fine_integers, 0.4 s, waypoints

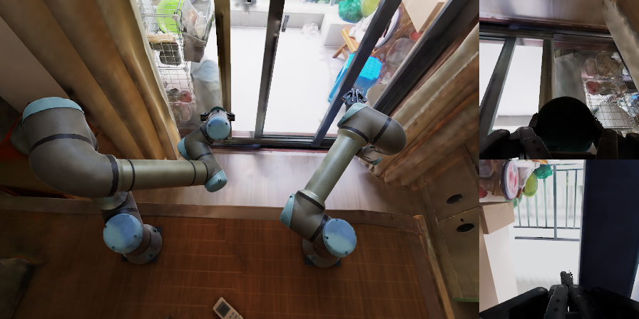R 775 -608 122, 96 -14 25, 15 99 0, 0. L 525 77 187, 74 9 -67, -7 100 6, 62. Camera -176 -17 1057, 48 -1 -88, 2 -100 2
77513,-60763,12205,1003,13120,-1234,0,52463,7660,18653,-540,23073,1056,6183

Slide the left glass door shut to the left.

77550,-50087,12496,913,13090,-1187,0,39105,6041,20005,3648,24650,744,2213
